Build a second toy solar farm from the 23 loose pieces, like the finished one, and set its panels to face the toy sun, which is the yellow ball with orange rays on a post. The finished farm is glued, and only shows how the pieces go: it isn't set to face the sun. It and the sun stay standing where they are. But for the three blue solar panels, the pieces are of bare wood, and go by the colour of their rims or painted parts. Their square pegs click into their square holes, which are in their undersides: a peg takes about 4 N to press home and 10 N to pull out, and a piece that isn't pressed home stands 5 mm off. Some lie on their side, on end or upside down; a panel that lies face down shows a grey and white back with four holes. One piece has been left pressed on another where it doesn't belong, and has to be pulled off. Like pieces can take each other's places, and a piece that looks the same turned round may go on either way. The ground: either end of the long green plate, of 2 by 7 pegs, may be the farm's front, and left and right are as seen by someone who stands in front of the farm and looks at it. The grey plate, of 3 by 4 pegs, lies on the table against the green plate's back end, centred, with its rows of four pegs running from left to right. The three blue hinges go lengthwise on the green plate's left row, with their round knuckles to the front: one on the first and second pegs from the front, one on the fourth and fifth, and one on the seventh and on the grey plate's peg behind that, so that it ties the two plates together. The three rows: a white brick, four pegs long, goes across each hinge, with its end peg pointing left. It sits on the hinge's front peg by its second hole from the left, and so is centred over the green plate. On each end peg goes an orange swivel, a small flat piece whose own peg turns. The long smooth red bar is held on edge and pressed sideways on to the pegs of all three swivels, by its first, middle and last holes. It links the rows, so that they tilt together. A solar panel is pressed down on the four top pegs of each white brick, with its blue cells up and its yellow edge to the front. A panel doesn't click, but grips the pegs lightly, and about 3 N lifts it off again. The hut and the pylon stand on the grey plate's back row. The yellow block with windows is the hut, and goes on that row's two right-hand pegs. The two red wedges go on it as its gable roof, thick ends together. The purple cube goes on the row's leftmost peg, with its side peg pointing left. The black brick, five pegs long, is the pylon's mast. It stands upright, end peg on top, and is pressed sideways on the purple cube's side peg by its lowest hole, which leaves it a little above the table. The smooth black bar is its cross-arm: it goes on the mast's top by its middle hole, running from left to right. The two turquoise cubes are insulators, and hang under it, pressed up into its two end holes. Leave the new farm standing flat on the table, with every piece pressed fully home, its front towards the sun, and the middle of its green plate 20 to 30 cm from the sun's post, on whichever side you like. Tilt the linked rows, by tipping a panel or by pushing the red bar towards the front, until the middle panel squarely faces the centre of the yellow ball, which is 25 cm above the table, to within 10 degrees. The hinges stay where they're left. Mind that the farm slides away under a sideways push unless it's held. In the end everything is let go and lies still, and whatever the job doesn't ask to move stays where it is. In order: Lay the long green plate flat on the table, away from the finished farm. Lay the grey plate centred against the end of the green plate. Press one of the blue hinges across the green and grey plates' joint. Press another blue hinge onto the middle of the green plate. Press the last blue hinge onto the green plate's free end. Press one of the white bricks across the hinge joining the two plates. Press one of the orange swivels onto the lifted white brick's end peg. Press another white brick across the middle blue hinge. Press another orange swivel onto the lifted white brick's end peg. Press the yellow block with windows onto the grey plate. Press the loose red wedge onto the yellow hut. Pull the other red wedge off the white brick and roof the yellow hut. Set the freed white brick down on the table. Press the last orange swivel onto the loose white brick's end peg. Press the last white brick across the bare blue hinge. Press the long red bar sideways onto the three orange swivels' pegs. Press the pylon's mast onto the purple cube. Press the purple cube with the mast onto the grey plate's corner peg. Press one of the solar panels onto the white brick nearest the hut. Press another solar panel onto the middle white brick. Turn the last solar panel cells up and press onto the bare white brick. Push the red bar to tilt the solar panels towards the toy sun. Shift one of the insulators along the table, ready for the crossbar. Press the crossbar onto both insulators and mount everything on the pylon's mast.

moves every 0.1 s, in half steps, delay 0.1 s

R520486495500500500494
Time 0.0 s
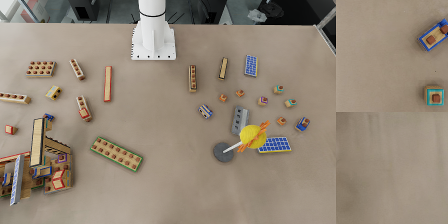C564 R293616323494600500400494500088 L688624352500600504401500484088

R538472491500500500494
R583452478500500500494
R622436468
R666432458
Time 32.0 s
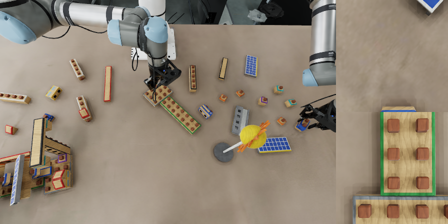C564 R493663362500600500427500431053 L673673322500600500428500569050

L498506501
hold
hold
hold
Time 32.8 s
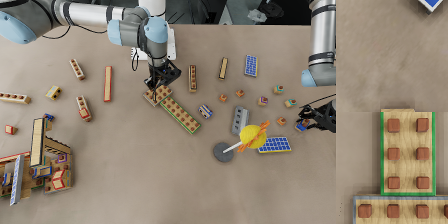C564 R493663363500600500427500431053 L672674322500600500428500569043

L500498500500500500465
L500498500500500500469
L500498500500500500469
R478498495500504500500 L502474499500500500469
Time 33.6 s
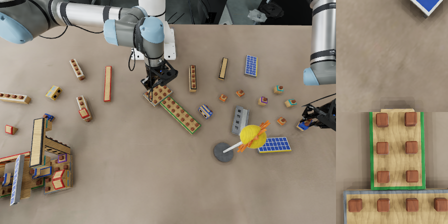C564 R488663362500600500426500433053 L672669322500600500427500569032

R298466448500540500500 L379404525500460500490
R279462446500546500500 L333414535500450500490
R269460444500550500500 L299426543500446500490
R265460444500554500500 L279440548500444500490
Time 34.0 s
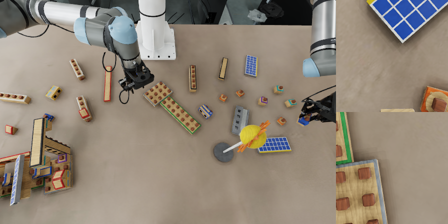C564 R466659356500600500416500445053 L659658324500600500418500557032

R264458442500556500500 L268450548500444500490
R264458442500558500500 L263460551500446500490
R264458442500558500500 L258466551500446500490
R264460442499560498500 L254472551500446500490
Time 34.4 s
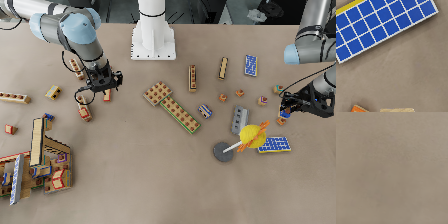C564 R438655349499600500406499466053 L632652330500600500407500537032

R262460443499562498500 L254476551500446500490
R264462442499564498500 L254482551501446502490
R267464443500566500500 L254486551501448502490
R281468445500564500500 L252490552500448500490
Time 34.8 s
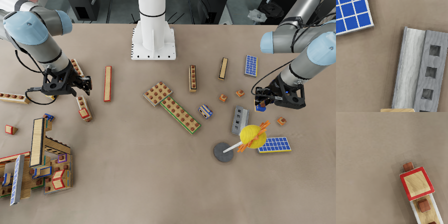C564 R409651341500600500400500491053 L603649335500600500401500515032

R296472449500560500500 L252492552500448500490
R326480455500556500500 L252496552500448500490
R350488459500550500500 L252498552500448500490
R384498467500542500500 L252502552498448501490
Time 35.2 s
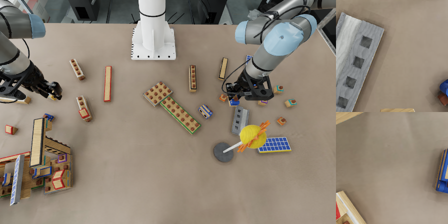C564 R385647335500600500401499516053 L574648341500600501400500493032

R414504472500536500500 L252506552498448501490
R445506482499526498500 L252510552500446500490
R468504489499516498500 L254518551500446500490
R481502493500510500500 L256524550500444500490
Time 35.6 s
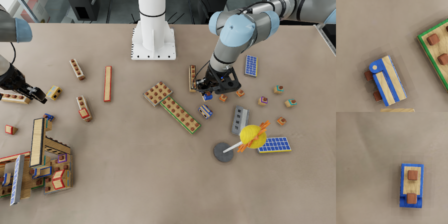C564 R373647331500600500405500531053 L544648347500600500404500472032

R491502495 L258530549500444500490
R495500498 L274538546500446500490
L288544543500448500490
L323552538500452500490
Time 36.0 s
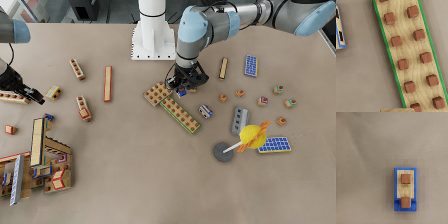C564 R372648331500600500406499534053 L515651353500600500413500451032

L354558532500456500490
L396556523500466500490
L428554517500472500490
L456540510500482500490
